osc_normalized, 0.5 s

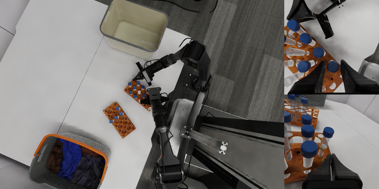R 384 -178 71, 62 67 -40, 78 -55 28, 0. L 239 -123 102, 24 -42 -88, -87 -48 -1, 31. Camera 270 8 1033, 3 -12 -99, -92 -39 1

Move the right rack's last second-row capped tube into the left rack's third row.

[0.001, 0.001, 0.004, 0.000, 0.000, 0.000, 1.00, -0.001, -0.001, -0.004, 0.005, 0.000, -0.002, 0.76]
